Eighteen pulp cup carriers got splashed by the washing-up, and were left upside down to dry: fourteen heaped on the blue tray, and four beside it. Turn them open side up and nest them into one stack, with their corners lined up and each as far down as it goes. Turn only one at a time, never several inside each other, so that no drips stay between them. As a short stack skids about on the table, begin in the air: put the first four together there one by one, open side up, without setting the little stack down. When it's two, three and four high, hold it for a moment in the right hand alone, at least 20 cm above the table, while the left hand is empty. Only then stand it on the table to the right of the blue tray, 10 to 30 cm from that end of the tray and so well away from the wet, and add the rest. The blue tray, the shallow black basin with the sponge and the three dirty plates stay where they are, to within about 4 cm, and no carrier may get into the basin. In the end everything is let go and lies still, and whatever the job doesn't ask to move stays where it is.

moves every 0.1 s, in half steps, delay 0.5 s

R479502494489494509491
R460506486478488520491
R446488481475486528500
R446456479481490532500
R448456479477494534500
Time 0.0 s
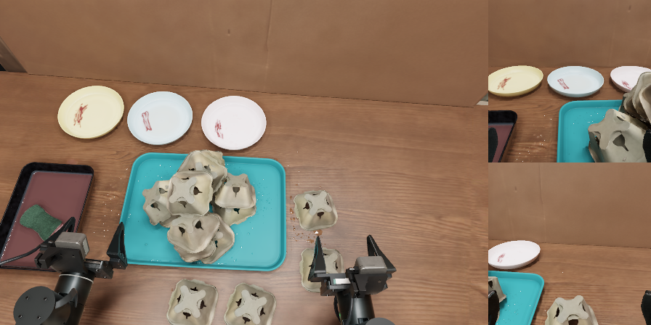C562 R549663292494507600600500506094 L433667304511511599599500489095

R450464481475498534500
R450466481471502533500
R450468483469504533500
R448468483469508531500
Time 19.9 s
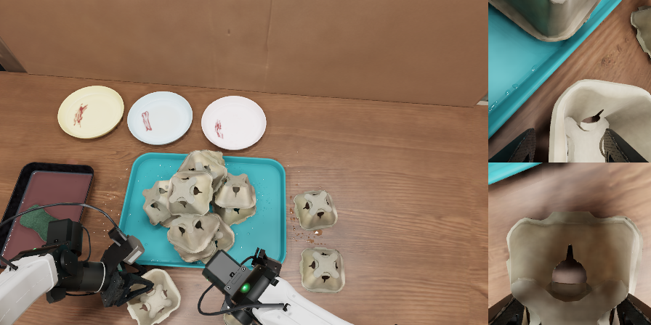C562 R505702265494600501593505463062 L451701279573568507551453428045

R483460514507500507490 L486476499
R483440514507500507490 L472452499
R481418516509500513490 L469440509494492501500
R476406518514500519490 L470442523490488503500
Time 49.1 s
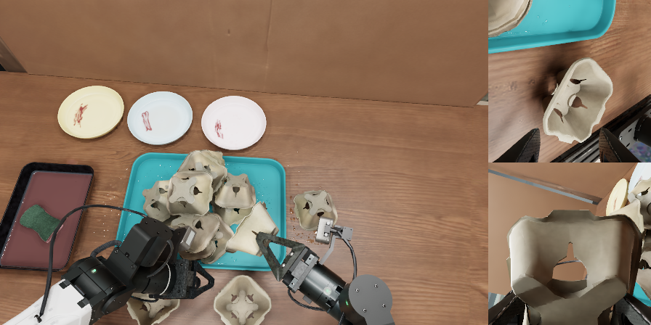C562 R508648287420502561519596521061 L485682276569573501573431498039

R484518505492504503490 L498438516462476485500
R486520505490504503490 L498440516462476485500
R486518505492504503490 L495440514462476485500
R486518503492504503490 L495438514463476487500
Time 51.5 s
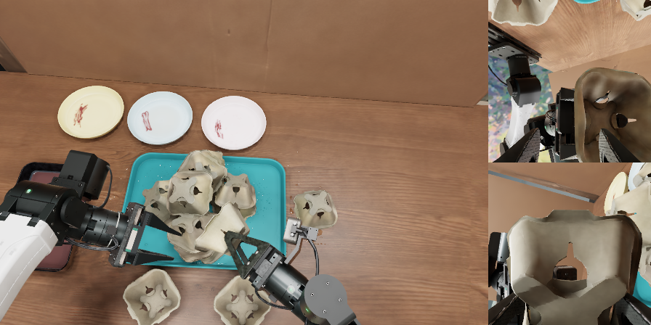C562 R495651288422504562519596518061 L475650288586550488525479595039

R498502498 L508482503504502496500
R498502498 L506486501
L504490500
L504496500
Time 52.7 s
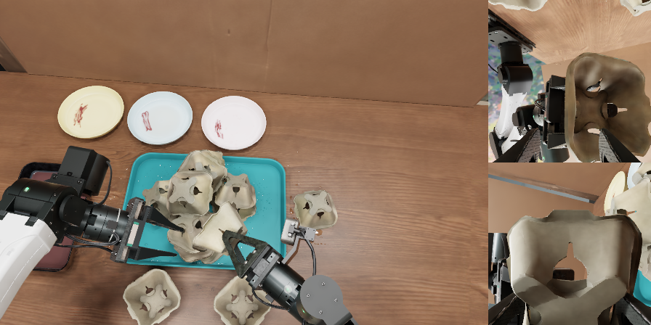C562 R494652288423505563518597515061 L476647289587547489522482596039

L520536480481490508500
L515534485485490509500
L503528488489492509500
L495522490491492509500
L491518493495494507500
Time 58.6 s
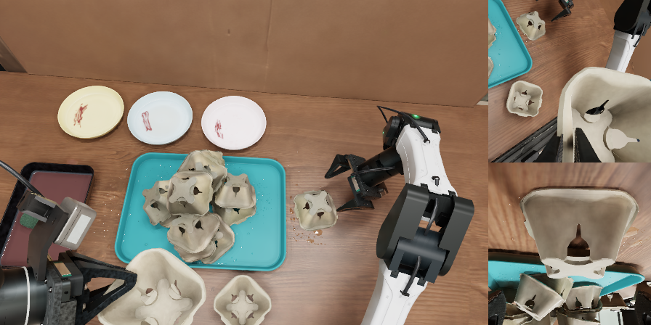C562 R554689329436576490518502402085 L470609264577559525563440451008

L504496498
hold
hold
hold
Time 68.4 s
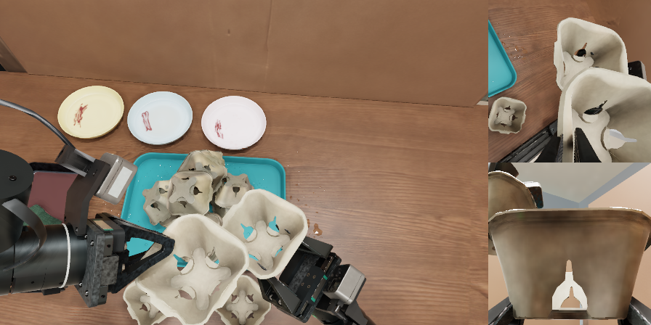C562 R508619280430444544555497584060 L481599272578558523561437452008

hold
hold
hold
L522498520496500496493
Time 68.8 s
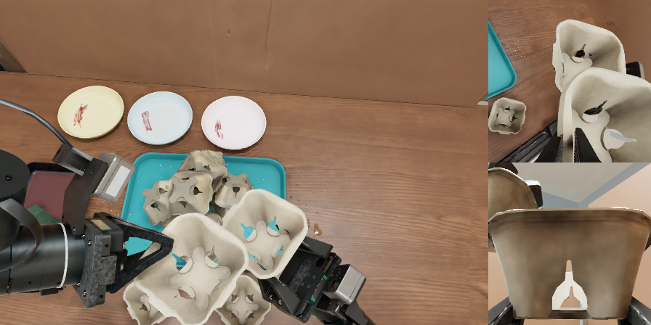C562 R508619280430444544555496584060 L481598272578558524561437452008

L542496542491502493493
L551496547491504491493
L555496549489506487493
L561500553487506487493
L552490543491506485493
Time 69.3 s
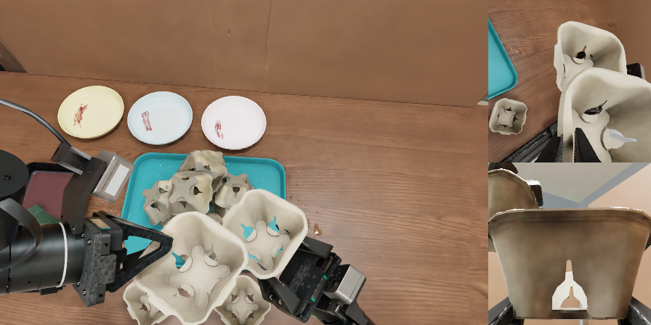C562 R508619280430444544555496584060 L481598272578558524562437453008

L545502532491506487493
L540514524491506487493
L527526510493506491493
L518542500490504497493
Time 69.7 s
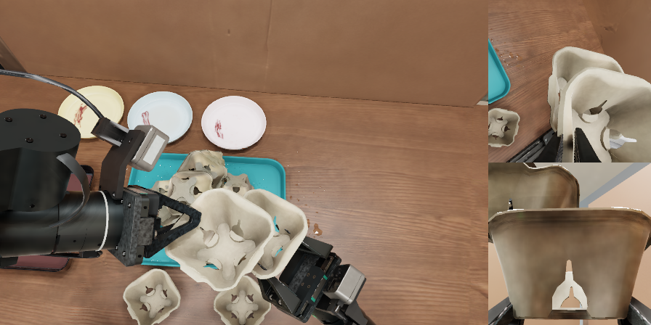C562 R508619280430444544555496584060 L491599282580557521559433456008

L507534491494502499493
L503518486
L499504486
L499502488
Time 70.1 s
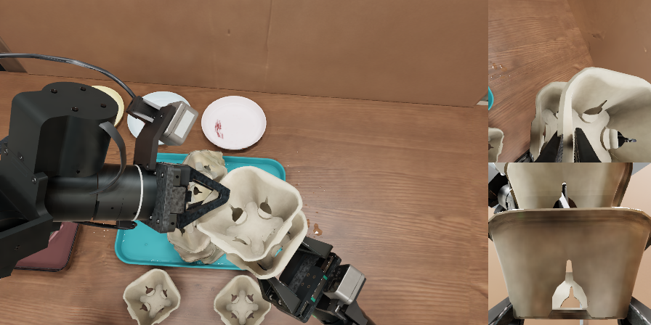C562 R508619280430444544555496584060 L498600288584552518554428457008

L499504492
L501504494
L499502494
L499500494
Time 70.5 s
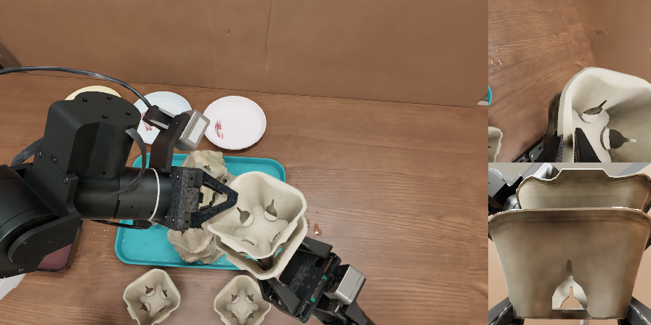C562 R508619280430444543555496584060 L499604288583553517554427459008

L499500492500502498526
L501500494500502498526
L502500496500502498518
hold
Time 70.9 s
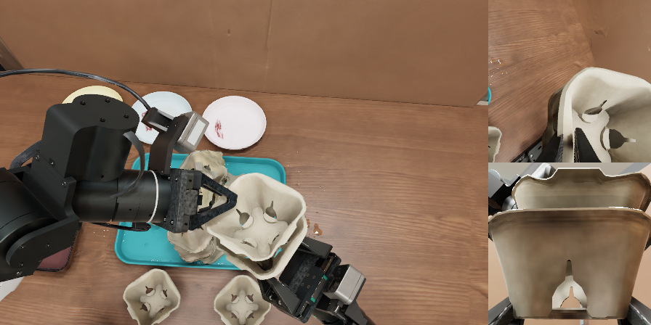C562 R508619280430444543555496584060 L499604288583553517554427459008

hold
hold
hold
hold
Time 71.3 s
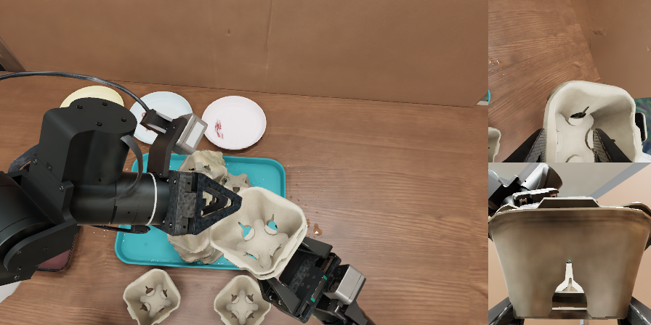C562 R508619280430444543555496584060 L499604287584552517554427458033

L467480495500502502505
L433460490502502502505
L421470489508504501500
L429496491516510499500
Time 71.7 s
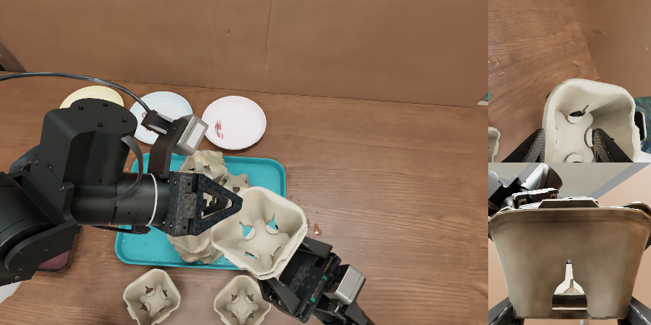C562 R508619280430444543555496584060 L499605287584552516553426458033

L436526486514514503500
L443552487513514507500
L451562489513516507500
L453568490513516507500
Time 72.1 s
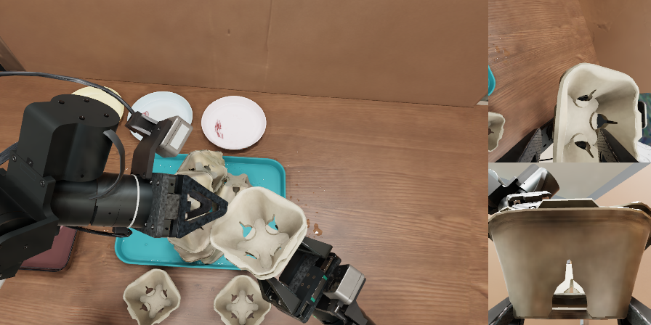C562 R508619280430444543555496584060 L491602286583554516555426462037

L453568490513516507500
L455568490513516507500
L455568490514516505500
L457568490514516505500
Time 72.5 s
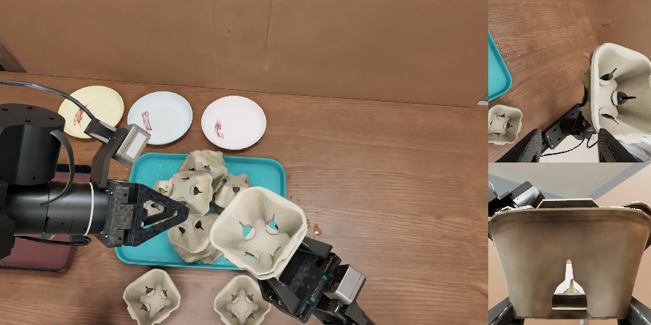C562 R508619280430444543555496584060 L480609284582555516556429457037

L457568490516516504500
L459566490516516504500
L459568492517516506500
L461568492517516506500
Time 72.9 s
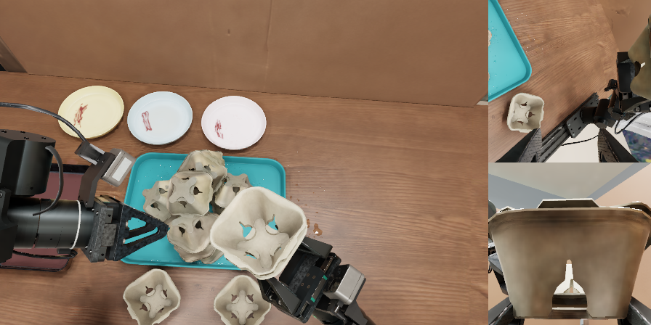C562 R508619280430444543555496584060 L472622283580558514557432454037

L461570494517516506500
L461570492516516504500
L463572491516516504500
L465570491516516504500
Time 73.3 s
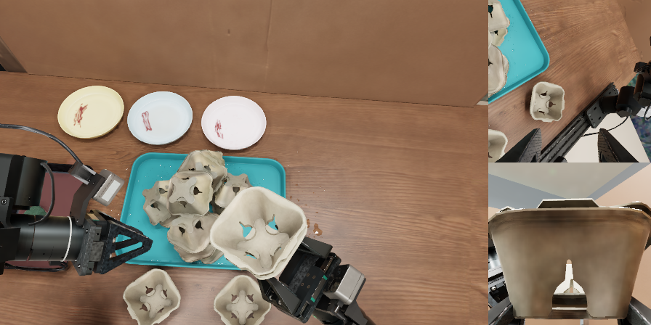C562 R508619280430444543555496584060 L464635281579560513558436449037

L465572493515516507500
L463574493515516507500
L461578496513516507500
L460580498513514509500
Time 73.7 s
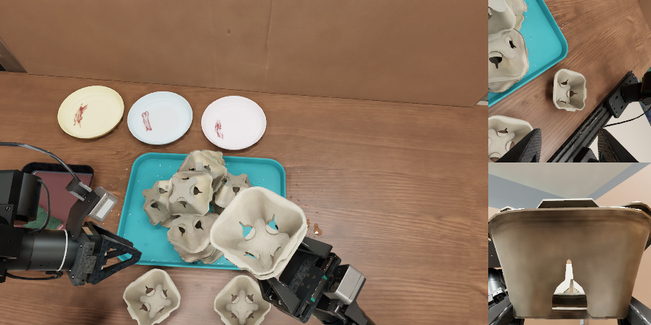C562 R508619280430444543555496584060 L457648280577563512558440445037

L457580496513514511500
L459580494513514511500
L459582494511516509500
L461580492511516509500
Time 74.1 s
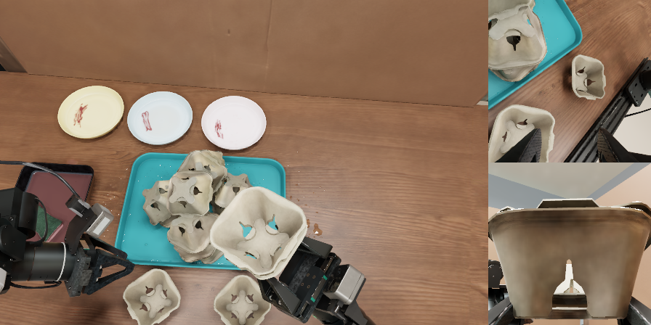C562 R508619280430444543555496584060 L451660278576564511556443440037

L465572491509514507500
L475554490507512507500
L487546493505510506500
L497542494504508504500
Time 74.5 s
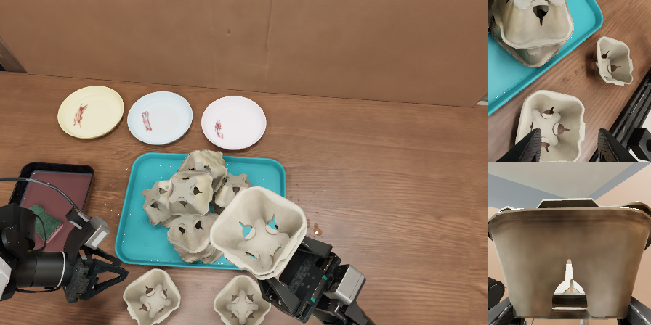C562 R508619280430444543555496584060 L445673278574566512556449435037

L501538494
L503532492
L503526494496504500500
L503522494
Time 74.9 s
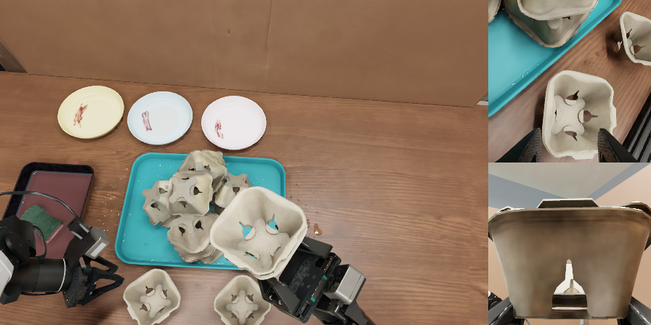C562 R508619280430444543555496584060 L441684278572569511555455430037

L504520496
L503522494
L505522493496502498500
L505518491
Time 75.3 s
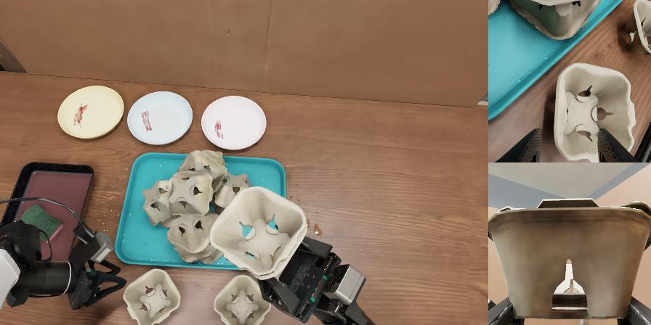C562 R508619280430444543555496584060 L441689278571569512554457428037

L503510494
L504506496
L502504496
L502504496
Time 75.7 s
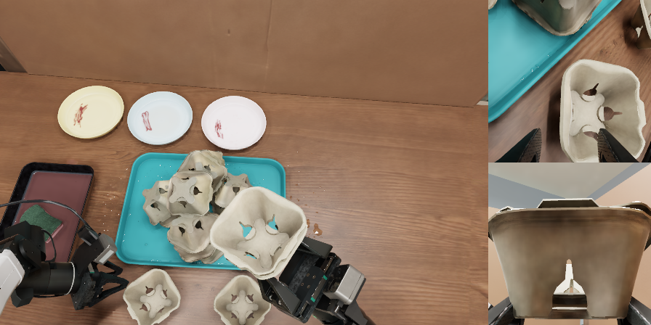C562 R508619280430444543555496584060 L441692278571570512554458427037

L502504496
L502502496
hold
hold
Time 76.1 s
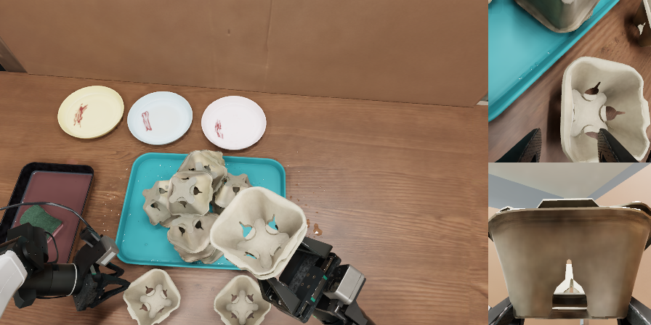C562 R508619280430444543555496584060 L441693278571570512554458427037

hold
L518518504
L537536509500498502500
R500500498 L543538504496494500500
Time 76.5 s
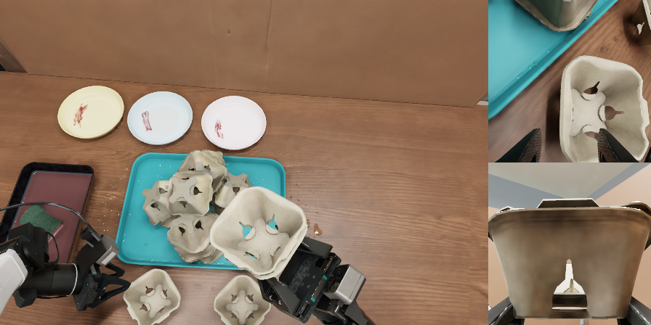C562 R508619280430444543555496584060 L441693278571569511553457427037

L538528498490490497500
R498502498 L528514501491490495500
L522510504493490495500
R500502498502500500500 L514502503495492494500
L510498501495494494500
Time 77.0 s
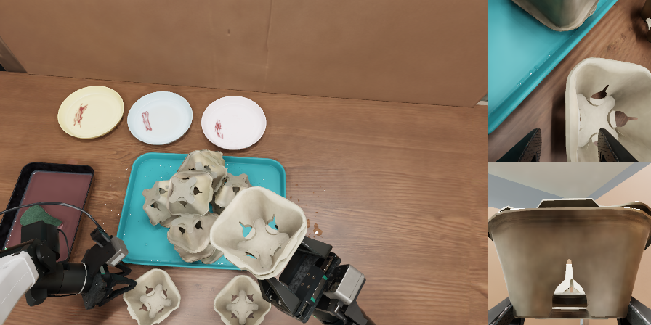C562 R508619280430444543555496584060 L445699279569571510552461424037

R500500496 L506494501498496496500
R499502494 L504494502
R497502494504500498500 L504494502502498496463
R497504494 L504494504502498496463
